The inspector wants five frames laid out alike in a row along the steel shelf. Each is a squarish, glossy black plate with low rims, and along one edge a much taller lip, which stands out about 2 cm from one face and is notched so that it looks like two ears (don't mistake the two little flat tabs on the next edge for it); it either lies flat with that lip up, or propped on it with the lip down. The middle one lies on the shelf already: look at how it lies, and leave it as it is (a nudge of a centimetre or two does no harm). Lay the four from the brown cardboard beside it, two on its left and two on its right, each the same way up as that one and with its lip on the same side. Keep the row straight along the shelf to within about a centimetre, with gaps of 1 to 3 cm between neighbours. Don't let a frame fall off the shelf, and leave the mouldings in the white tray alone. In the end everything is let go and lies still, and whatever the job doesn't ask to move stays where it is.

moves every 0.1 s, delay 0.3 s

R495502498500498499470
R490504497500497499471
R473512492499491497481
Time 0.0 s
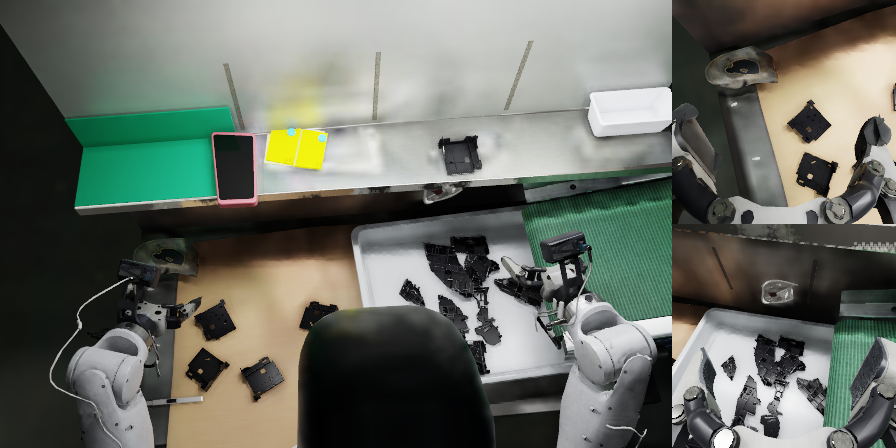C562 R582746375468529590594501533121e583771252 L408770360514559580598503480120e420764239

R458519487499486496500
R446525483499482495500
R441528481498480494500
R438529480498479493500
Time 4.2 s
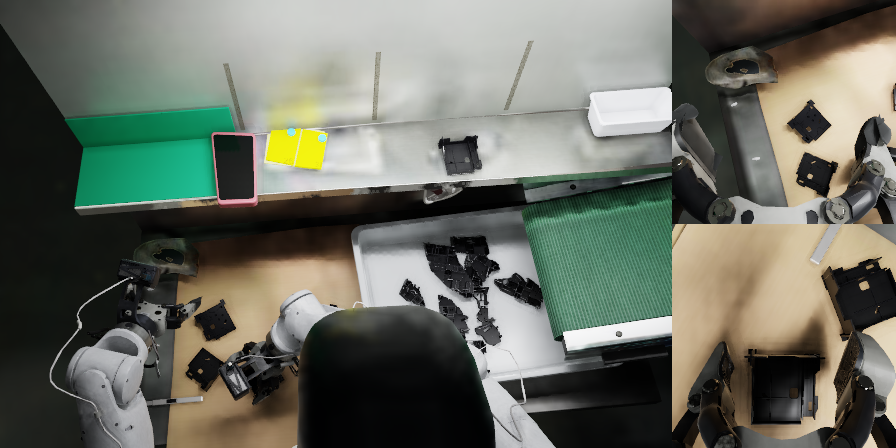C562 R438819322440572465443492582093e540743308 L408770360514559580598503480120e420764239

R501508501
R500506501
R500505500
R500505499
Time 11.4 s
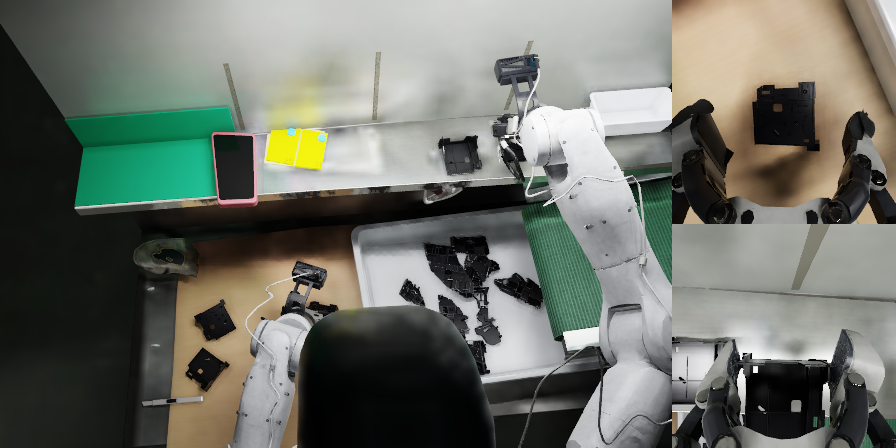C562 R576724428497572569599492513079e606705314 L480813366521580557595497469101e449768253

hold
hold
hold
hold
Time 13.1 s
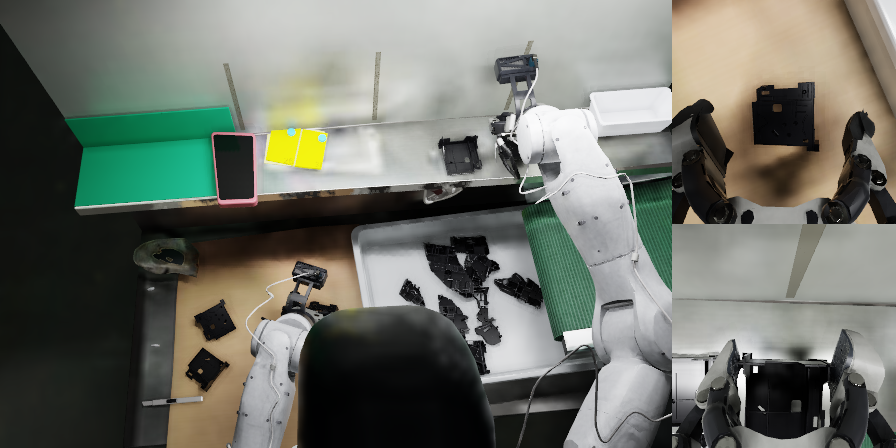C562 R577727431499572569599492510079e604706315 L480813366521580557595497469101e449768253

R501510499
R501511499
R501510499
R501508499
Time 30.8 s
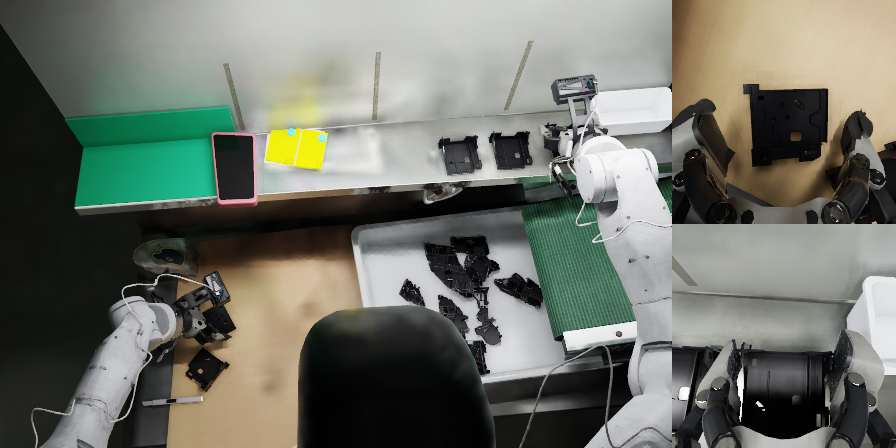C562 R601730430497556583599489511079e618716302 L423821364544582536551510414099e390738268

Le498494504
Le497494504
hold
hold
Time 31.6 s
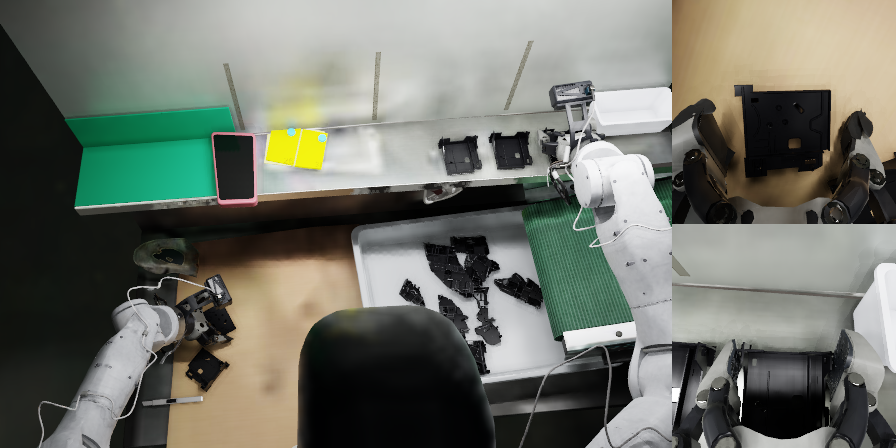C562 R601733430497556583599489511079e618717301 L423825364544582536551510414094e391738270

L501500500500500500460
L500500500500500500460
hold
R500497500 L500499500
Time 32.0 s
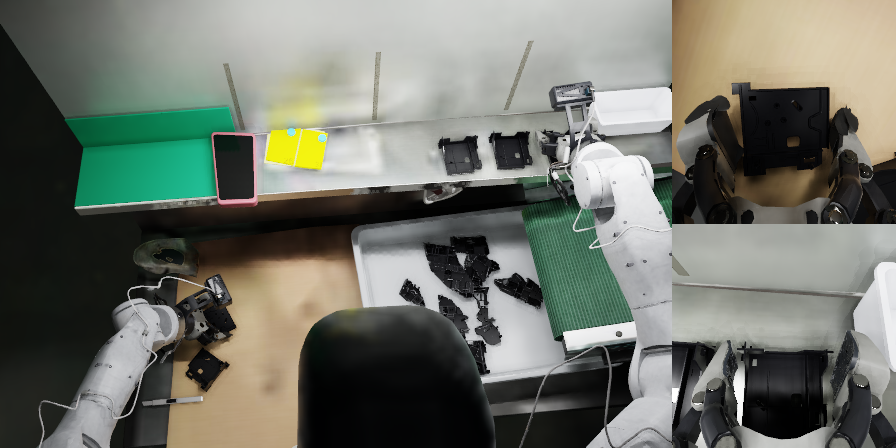C562 R601734430497556583599489511086e618717301 L423825364544582535551510414080e391738270

R500495500 L500497500
R500486500 L500491500
R500478499 L499485500
R497473490499499503500 L502478500501500498490
R495473480498498506500 L505474499502501496490e488485495
R486479465496497510500 L512470498504501491490e487485492
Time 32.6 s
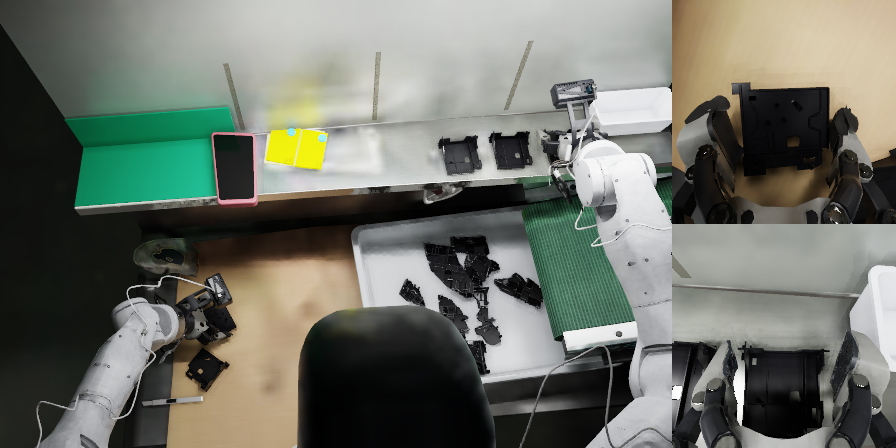C562 R602731430497556583599489510086e619716301 L423822364544582535551509414080e390737269

R476486454494496514500 L517467498506501487490
R464494450493494515500 L525465496508500481490
R458498449492494515500 L528464494509500477490
R451504457492494515500e506509485 L529465493510501476490
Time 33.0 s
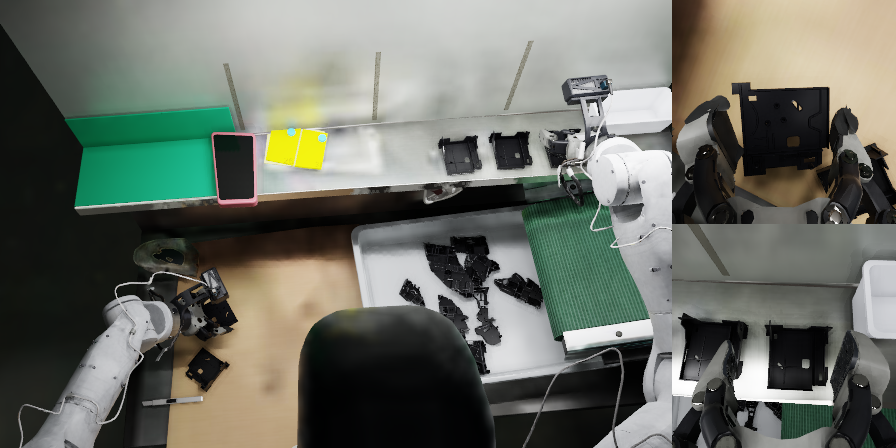C562 R597722419488560579599502514086e622714297 L427811363553576538551508414080e386733266

R446509465492495515500e501514493 L530465494510501476490
R439515474492494516500 L530465494509501476490
R434518480492493516500 L531465494509500476490
R434518484492494516500 L532465494510500475490
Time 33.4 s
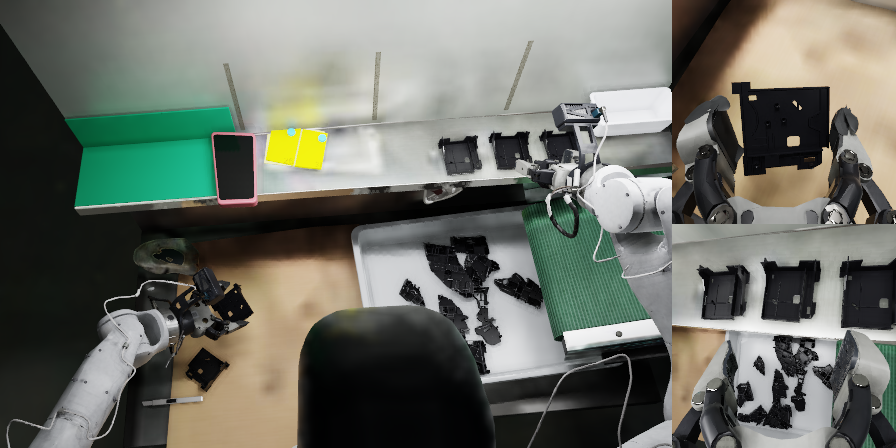C562 R580721400468563571595526519086e627715289 L439796362574548547552504415080e384733261

R433518484492494516500 L532464493510501475490
R432518484492494517500 L531465494510501475490e512516502
R432519484492494517500e474535513 L530465495510500476490
R433519483491494517500e470538512 L532466494509501476490
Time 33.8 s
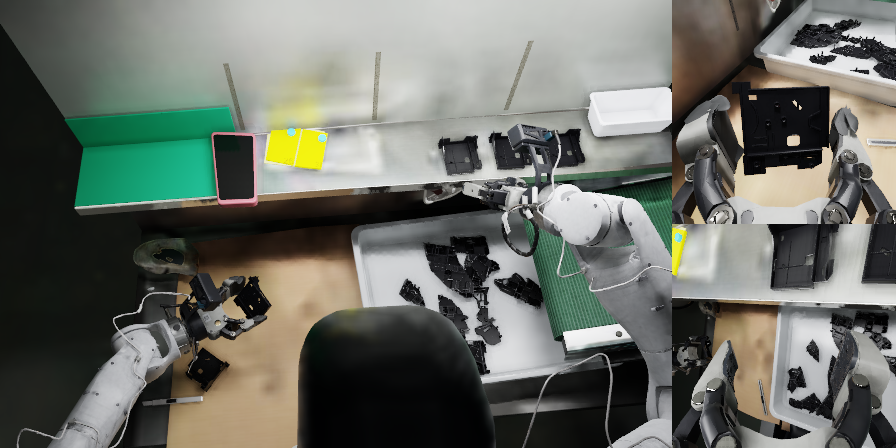C562 R554728392448561560584550522086e623723291 L452781360585512551552498414079e386737259

R433518483491494517500 L532464494509501475490
R433517483492494517500 L531465494510501475490
R432517483492494517500 L531465494510501475490
R433519482491494517500 L531466495509501476490
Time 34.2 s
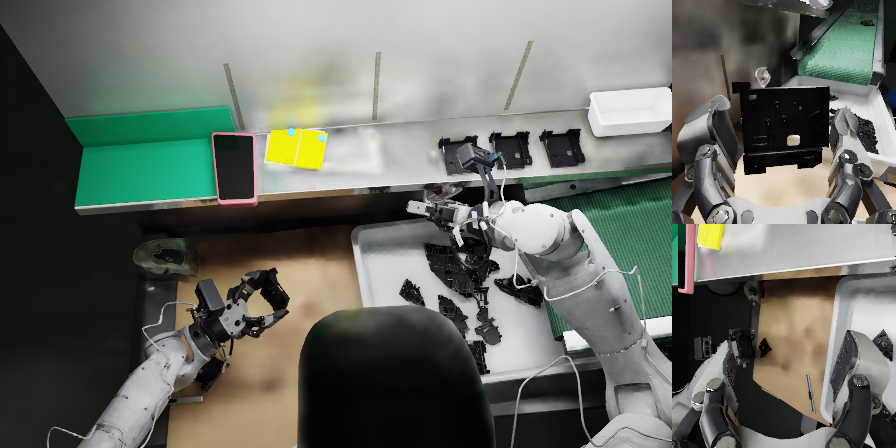C562 R527735385431554548568570520086e613735296 L465765358583474549549494413079e393745260

R435519482491494517500 L530465496509501477490
R444517482492495514500e461531494 L524471497508500481490
R453515482493496512500e464527492 L520477497506500484490
R471508488495498508500 L512487499504500491490
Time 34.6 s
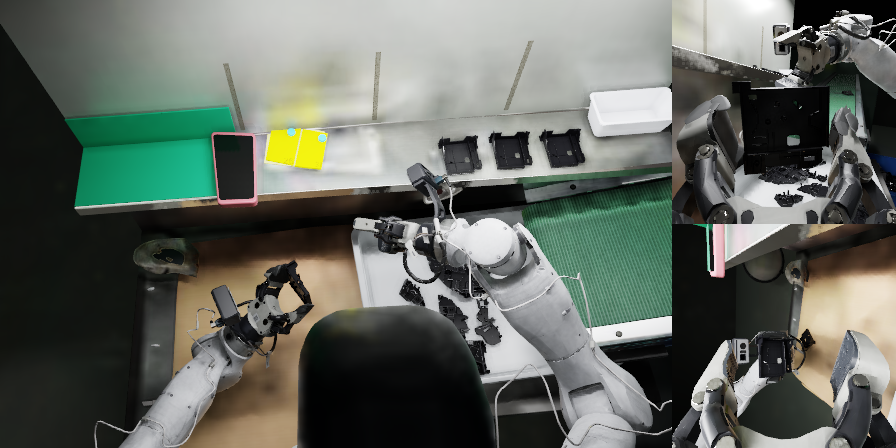C562 R501740378416540537548586516086e600747297 L477751356568440542545490411079e405754264

R485505493497499504500 L507493500502500496490
R495502498 L501498501e507504498
R498501499 Le506503497
hold
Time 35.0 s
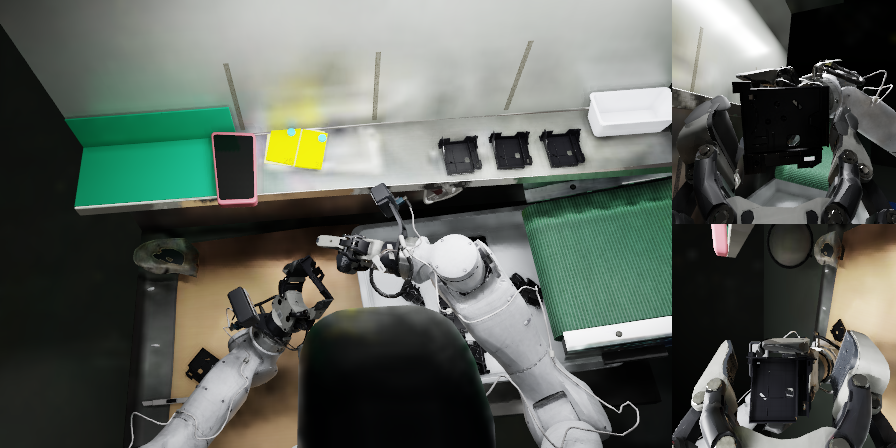C562 R485745372409531530535593510086e588756295 L484743355556425536543489410079e415759268

hold
hold
hold
R498501499500500500519
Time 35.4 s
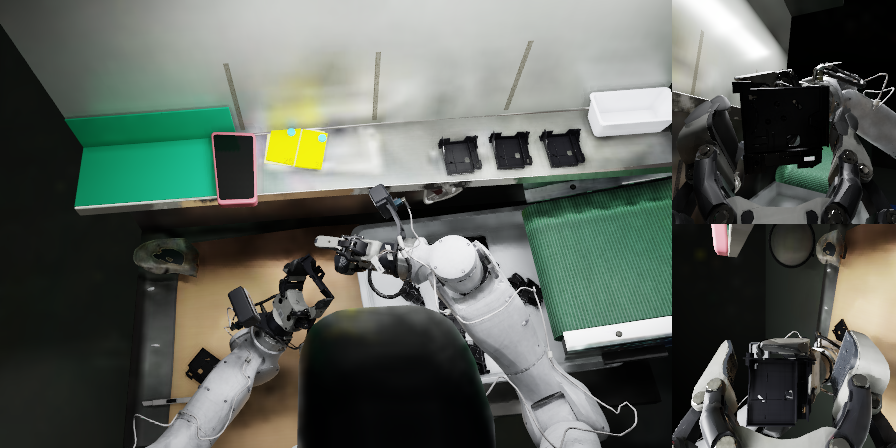C562 R485745372409530529534593510086e588757295 L484742355555425536543489410079e417759267

R496501498500500500519
R491502494500500500513
R487502491
R485503489
R485504489
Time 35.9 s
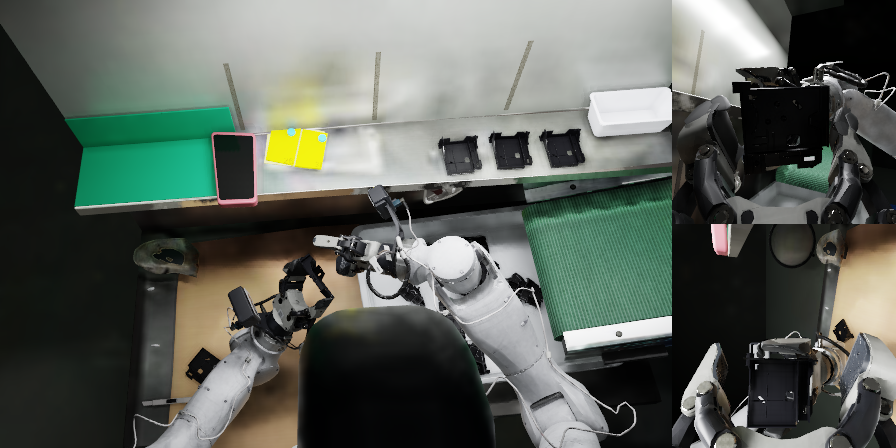C562 R484745371409530530534594510103e587757295 L484742355555425536543489411079e417759267

R487504490
R489503491
R494502495
R496501497
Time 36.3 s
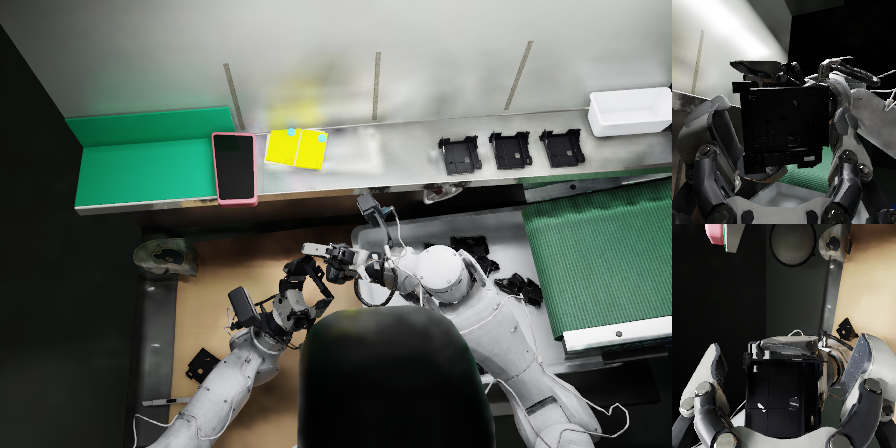C562 R478747368409530530534594510104e585759294 L484742355555425536543489411079e417759267

R498500499
hold
hold
hold
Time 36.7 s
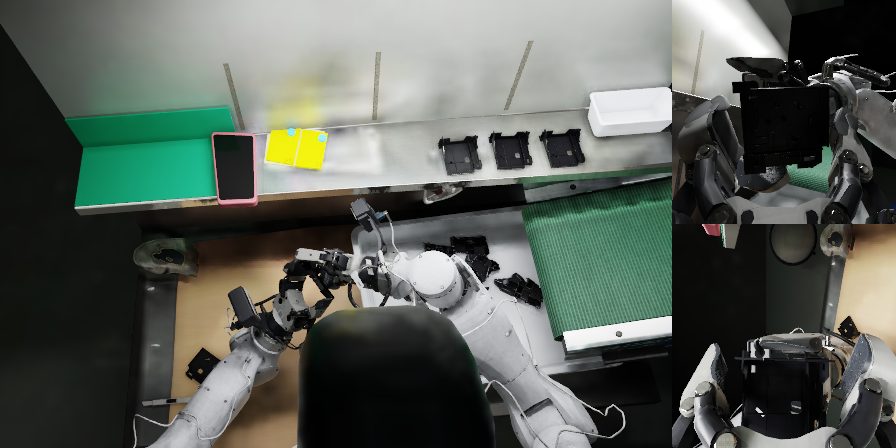C562 R476747366409530529534594510104e584759293 L484742355555425536543489411079e417759267

R500500499500500500460
R500500499500500500460
R500501500500500500460
R500500500500500500460
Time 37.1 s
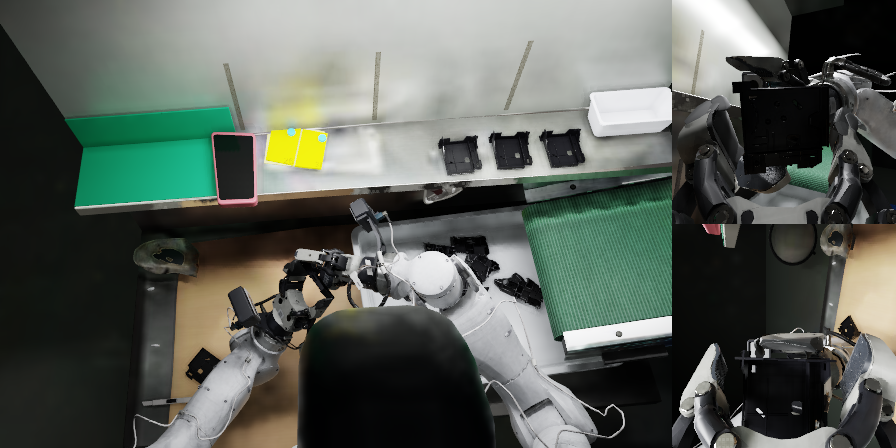C562 R476747366409530529534594510098e584759293 L484742355555425536543489411079e417759267

R500500500500500500460
R500500500500500500460
L500500500500500500521
L500500500500500500521
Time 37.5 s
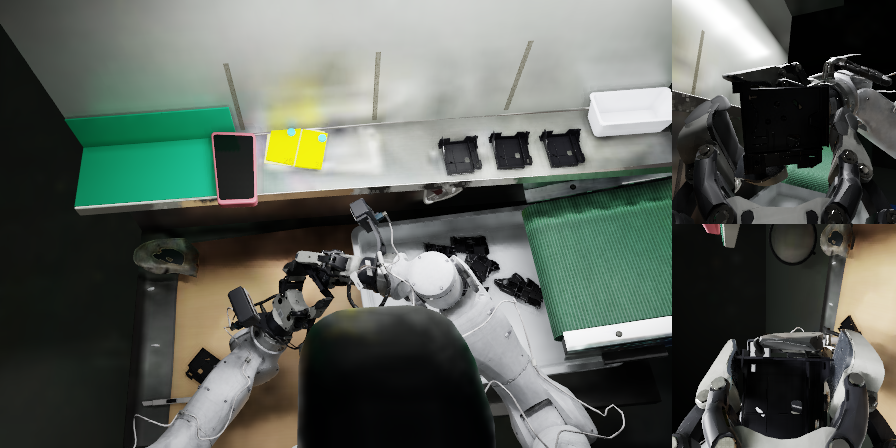C562 R476747366409530529534594510079e584760293 L484742355555425536543489411079e417759267

L500500500500500500519
L500500500500500500505
hold
hold
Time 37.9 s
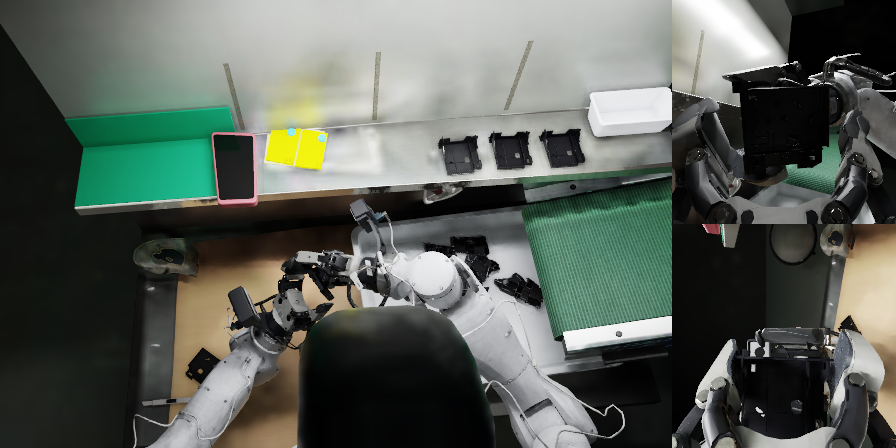C562 R476747366409530529534594510079e584759293 L484742355555425536543489411097e417759267

hold
L499500499
R501500500 L498500499
R504499502 L493502495
R506498504 L487504491500501501500
R514495509501500498490 L480509486500502508500
R521492513502501496490 L475513483501502515500
R533486519504503491490 L471521483502503526500
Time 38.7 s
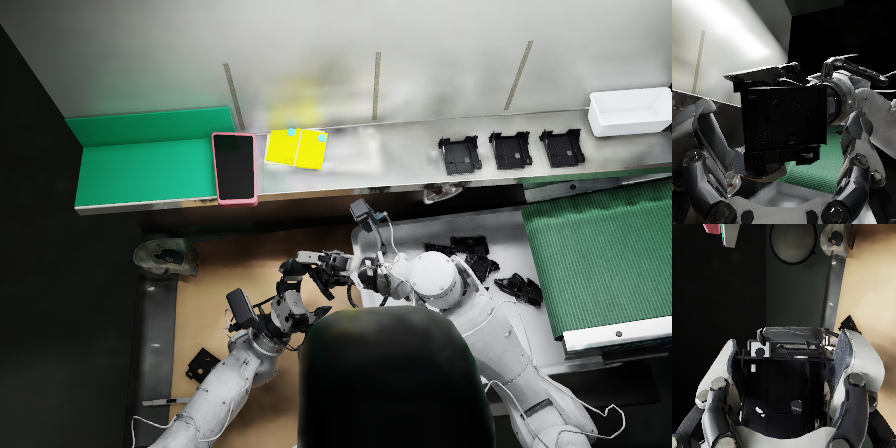C562 R476747366409530529534594510079e584759293 L482743354556425536543489410099e415759266

R539483521506504487490 L471526483503505533500
R545476524509505484490 L470531487505507535500e460467496
R548475524509505481490 L473535491506509534500
R549474524510505480490 L473538496506509533500
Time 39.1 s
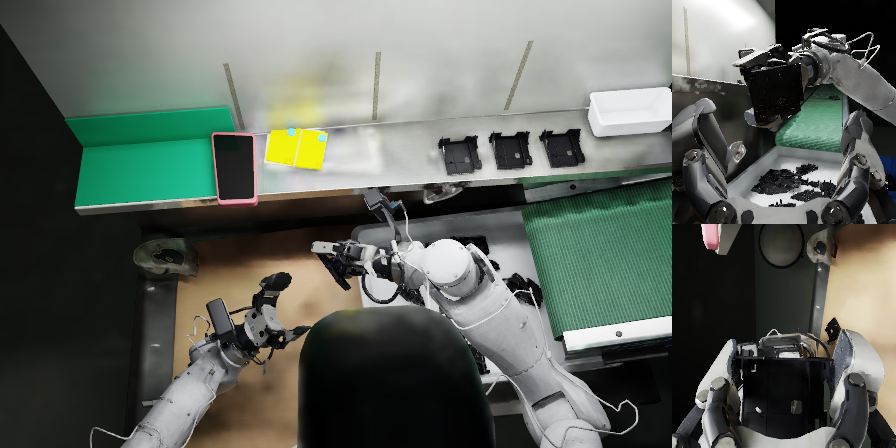C562 R486745371413537532542590511079e589754297 L473750347576443532540502408099e401752261

R549474524510505480490 L472540497506510534500
R549475524510506480490 L473540497507511533500
R550474525510506480490 L473539498508510533500
R549474524509506479490 L473538497507511531500
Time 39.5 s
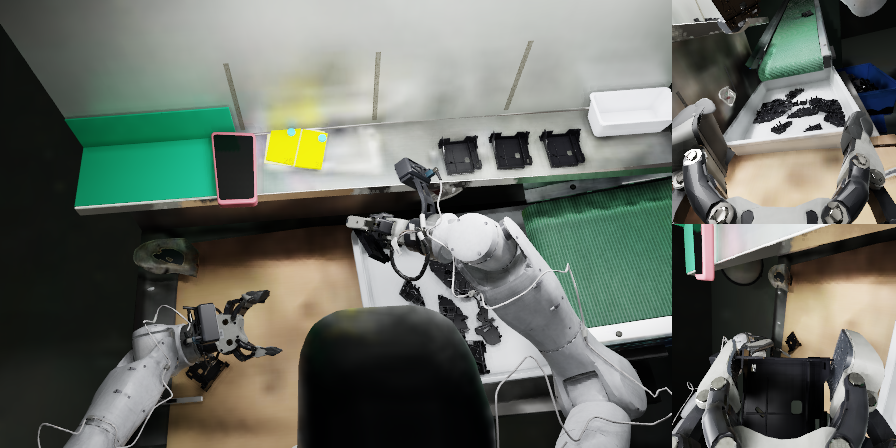C562 R504737381427553543565574518079e600741304 L463766342597486517521524405099e389740262

R549475525509506479490 L472537495506512529500e493477517
R539477528510506480490e503469509 L471534494502513525500e497480521
R530481532509506480490e496473513 L468534491499514523500
R508488537508505481490 L468531491496514520500
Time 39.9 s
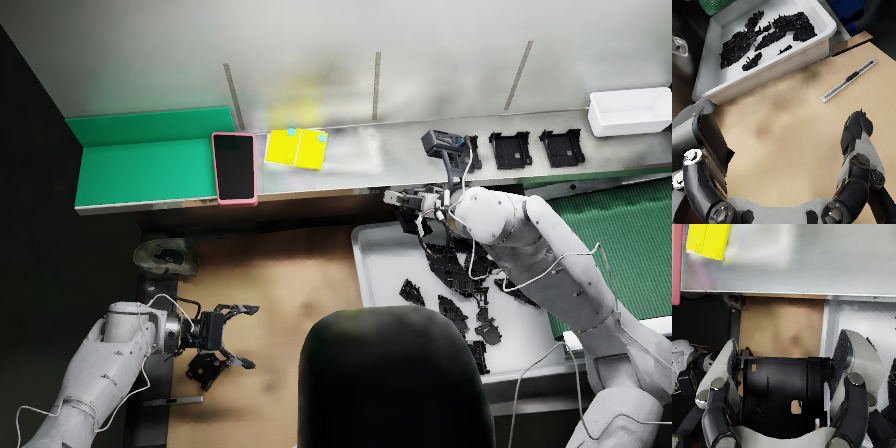C562 R524728391449565556585549521079e607725308 L453783340595531502491535407099e385731267

R495493543509505480490 L470530491494513519500
R485499546508504480490 L470530491493512520500
R483502547508505481490 L470530490493511520500e510487525
R487503540507504485490 L474526492495509518500e509487522
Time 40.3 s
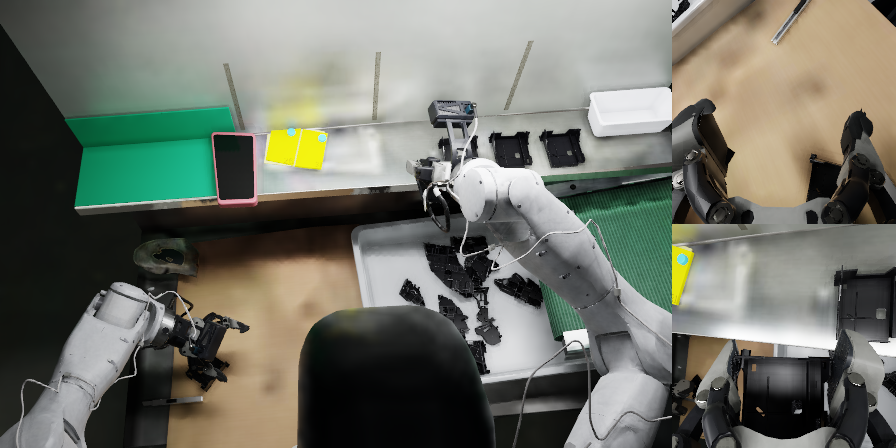C562 R533722406473567569596520517079e604714314 L440798335579559482462524411099e386726275

R491504531505503488490 L475522493496507516500
R497502520503503493490 L485513496497504510500
R498500510501501496490 L494506498498502504500
R500498504 L498501500
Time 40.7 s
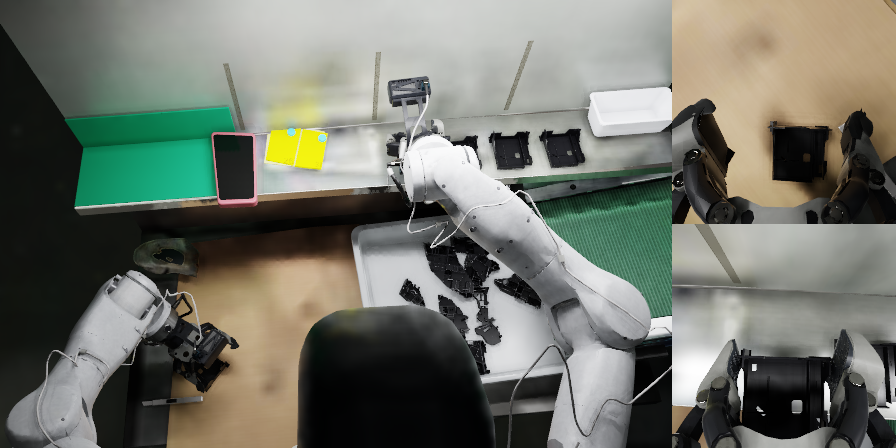C562 R528724423493563577599495513079e589707323 L429810330557575466445504416099e389722284

R501498502 Le500494503
R500498501 Le499494503
R500498501
R500498500
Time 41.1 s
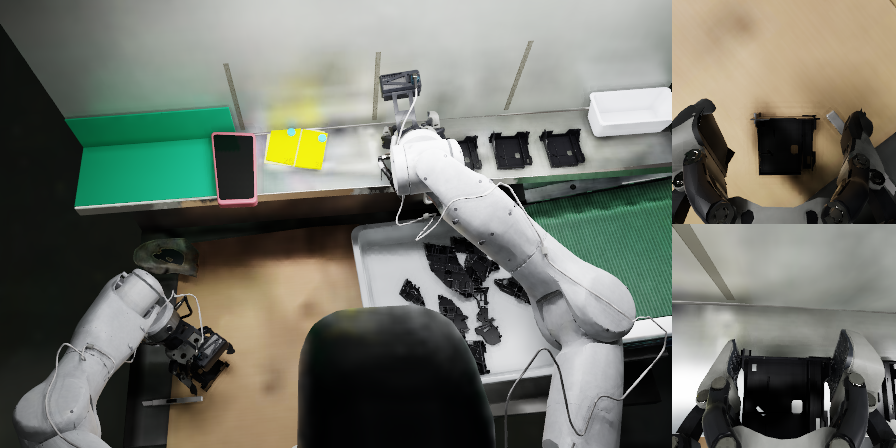C562 R527725426498562578599490511079e584706324 L427813329552577462443498418099e391722286

R500498500
hold
hold
hold
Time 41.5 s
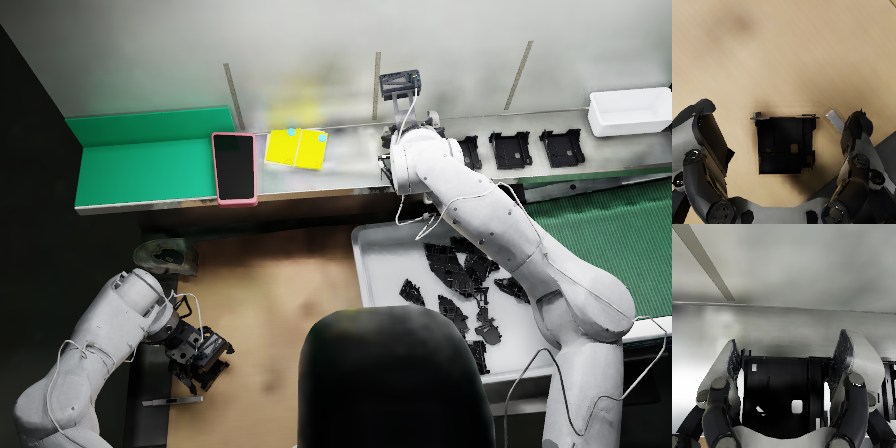C562 R527725427498562578599489511079e584706324 L426813329551577462443498418099e391721287

hold
R500501500501500500490 L500502500500500500493
R500503499503500501490 L500505499500499500493
R501510499504500501490 L501512498500499501494
R502516499504500500490 L501517497
R502519499 L501519498e509505507
R501520499501500500490e502520496 L500519499500499500500e510505508
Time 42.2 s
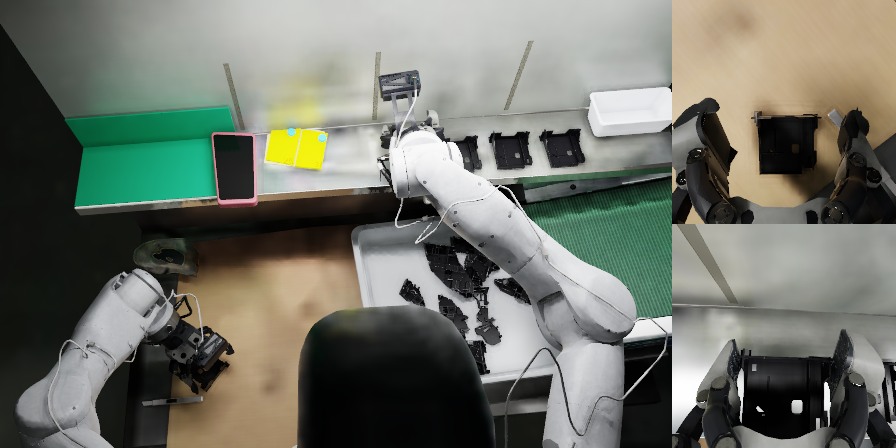C562 R527724427497559580599490511079e585707324 L426814329551578463443498418093e391721287

R501517499e501519497 L497517499
R499516498 L498514499
R498510498 L500510498
R499505500 L500505498
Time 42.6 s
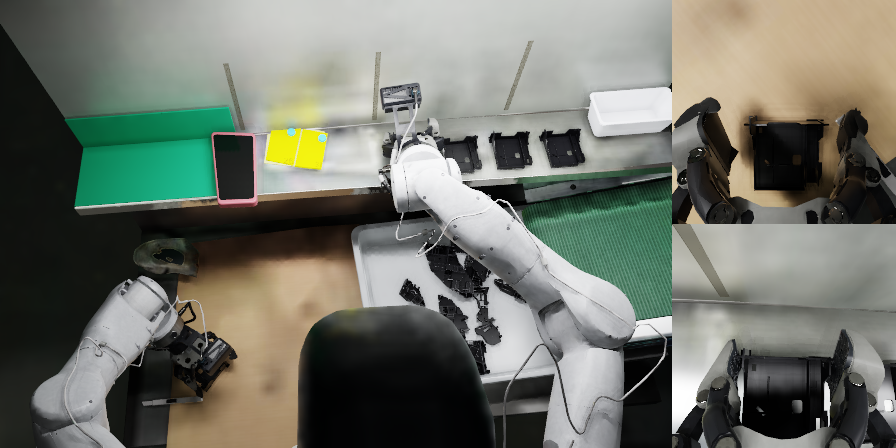C562 R528730427498556583599489510079e586713323 L427821329551578464444498417092e394724289

R500502500 L500502498
L500501498
hold
hold
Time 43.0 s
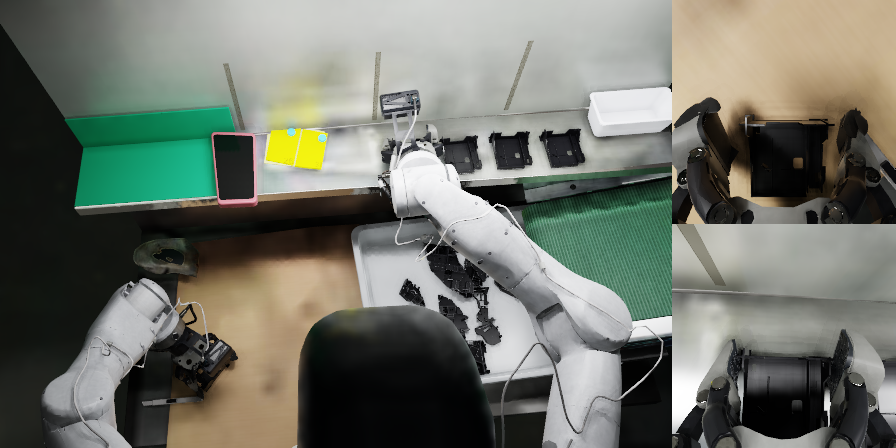C562 R527733426498557582599489510079e586715322 L426824329551578464444498417092e396726290

hold
R500501500500500500514 L500501499500500500460
R500501500500499500507 L500501499500500500460
R500501500500500500505 L500500500500500500460
L500500500500500500460
L500500500500500500460
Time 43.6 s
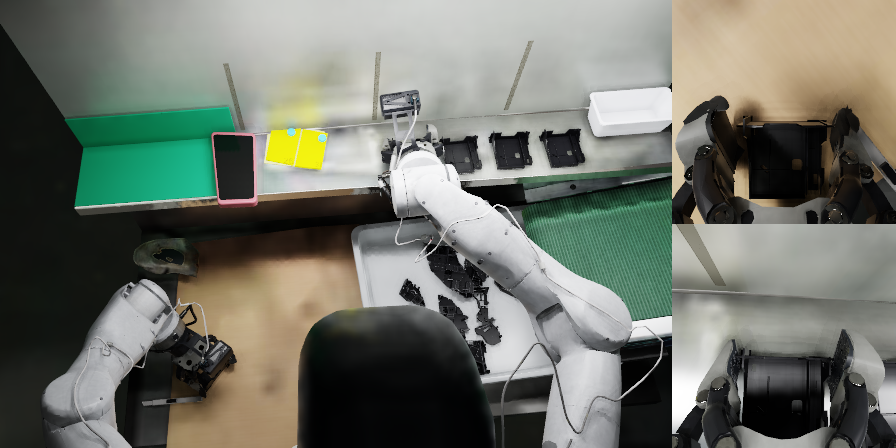C562 R527733426497556582599489511083e586716322 L427824329551578464444498417080e396726290

L500500500500500500460
hold
L500497500
R500499500 L500495500
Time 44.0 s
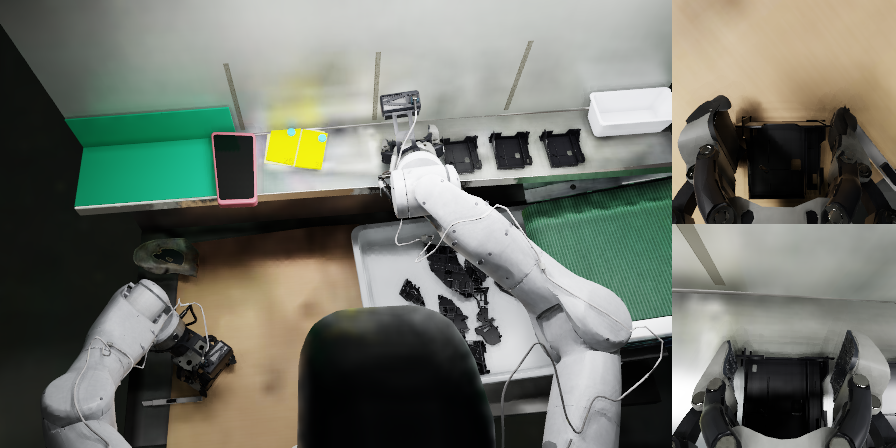C562 R527734426497556583599489510086e587716322 L427824329551578464444498417078e396726290

R500497500 L500485501
R500495500 L500476503
R499491500 L506468509507500499490
R499489500e497502501 L511465513512501498490
R499486499e497502500 L520461518519501497490e474473478
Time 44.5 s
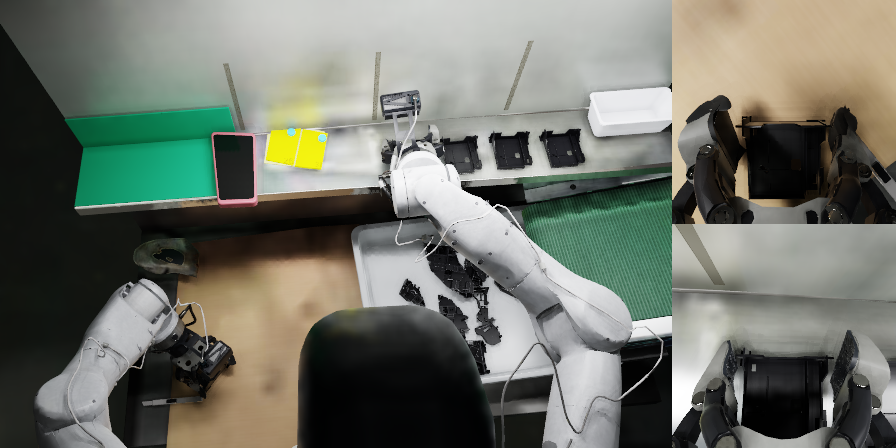C562 R527733426497557582599489510086e586716322 L427821328551578463444497417078e393723289

R499487498 L525461523524501497490e476475475
R499487495501499501500 L526460523526503498490
R499484492 L528460524527502498490
R503485486502499502500 L529459524526498496490
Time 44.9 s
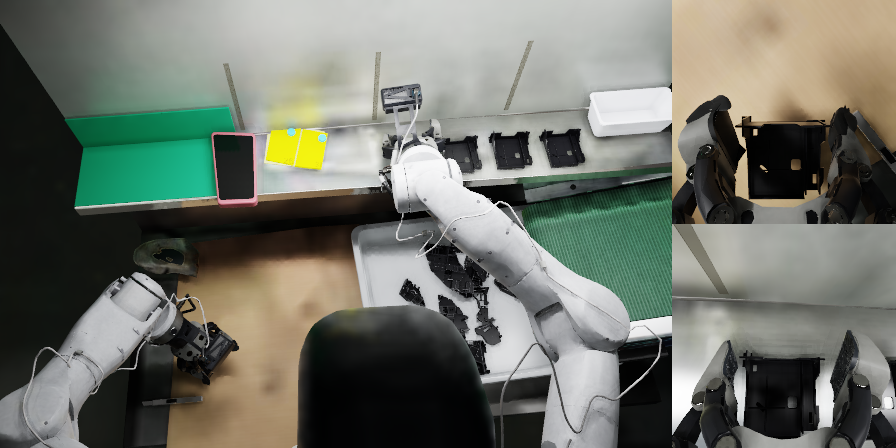C562 R528729426498557582599489510086e586715322 L432808334552583480444515418078e385715281

R505486482503498502500 L529461522523494495490
R507490476503498502500 L527462522521491495490
R508496472503498502500e523514486 L528462522521490495490
R511497470504497502500e525517483 L527462522521489495490
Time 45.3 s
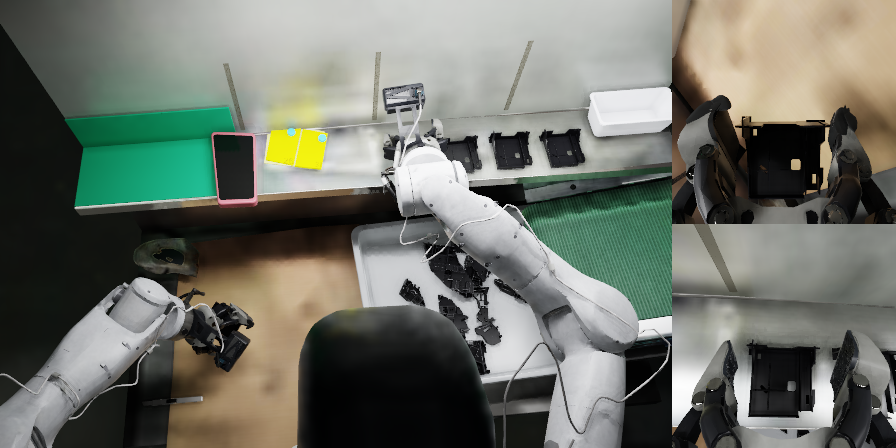C562 R528723422495555584599491512086e589715321 L442792345554583512446545429078e378709271

R513499469504497503500 L528462521520489494490
R517500470503497503500 L528462520515487491490
R518499472504497502500 L528463520511484489490
R522499478504498502500 L527461522511482487490
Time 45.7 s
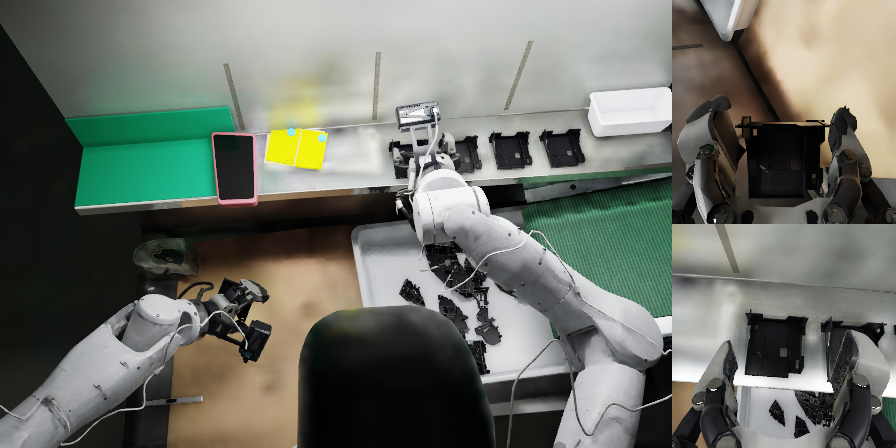C562 R532721411491550586599493515086e599718316 L452777355554571546461569439078e376708265

R523500482504498502500e522517473 L528460521512483485490
R526500488503498502500e519518473 L526460521510482484490
R526502492503498503500 L525460521509481483490
R525502497503499503500 L525458522505481480490e518528523
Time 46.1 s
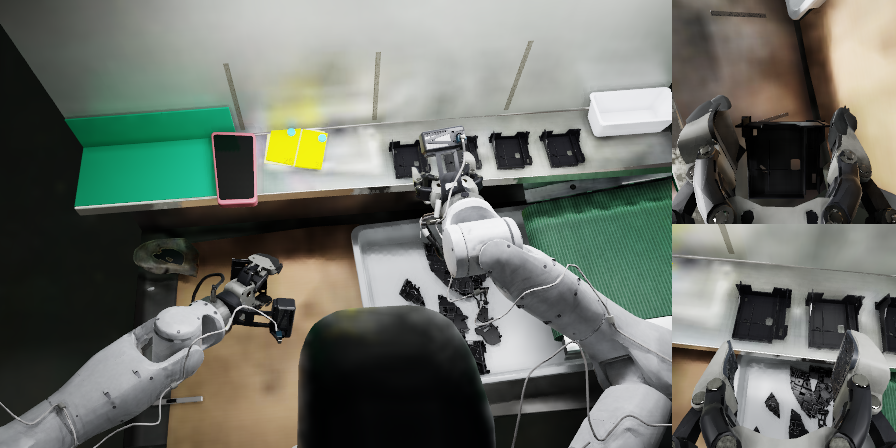C562 R539720401486545588598495518086e610722307 L461761365549551571488584447078e377711266

R522502498502499502500 L525459521501482478490e524530527
R516501499 L524457523501481478490
R512500500501500500500 L524457523501481478490
R506500500 L525457523497483478490
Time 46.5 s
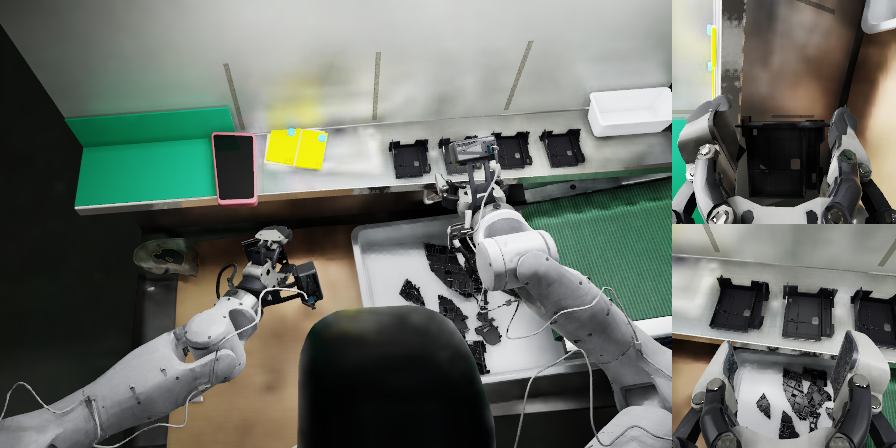C562 R549720399482541590598498521086e617727298 L470745375536532588524587458078e383719274

R504501500 L524456524493484477490
Re499506498 L524457527491484476490
Re498506499 L525461528490484476490e558503539
L528472531491482477490e564500536
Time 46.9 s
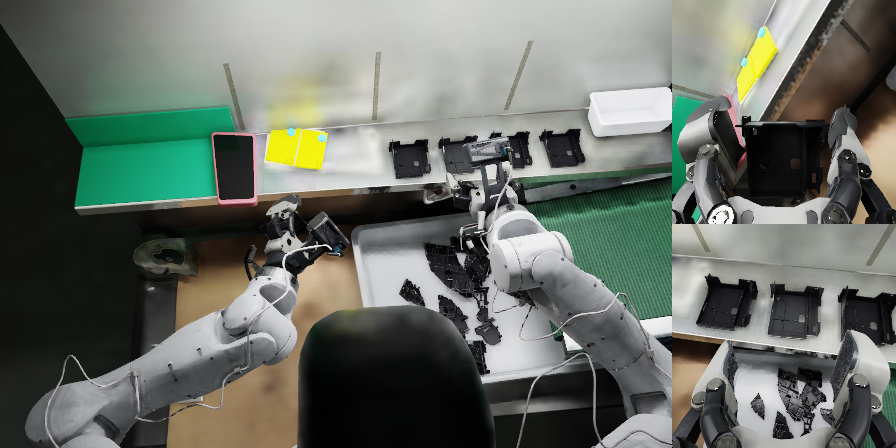C562 R553720399481540590598498521086e619727294 L478730383519527594560573467078e397728289

L530483534492480477490
L532495536487482479490
L532498537483485480490
L528499539482485481490
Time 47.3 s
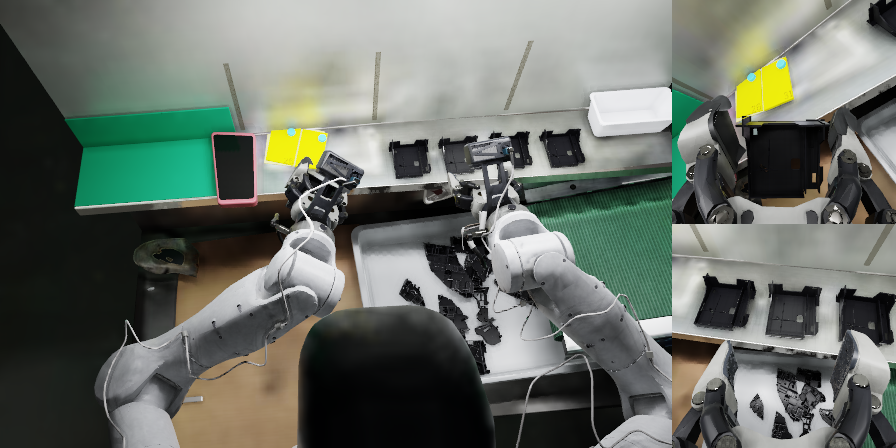C562 R553720399481540590598498521086e619729294 L487718395505535593588543479078e420729304

L526500539481485482490
L516503535483486485490
L508503531485487488490
L501503520490491494490
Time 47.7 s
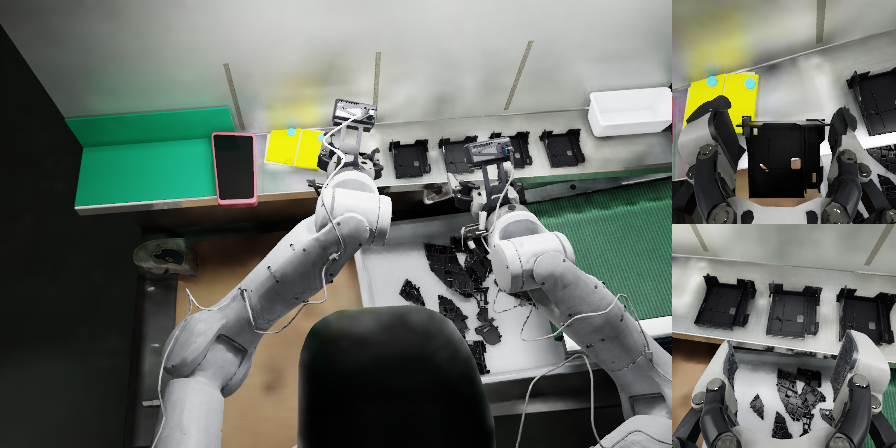C562 R553720399481540590598498521086e619729294 L499719410498556583599513493078e445719313

L500500509494496498490
L500499504
L500497502
L501498500e496498501
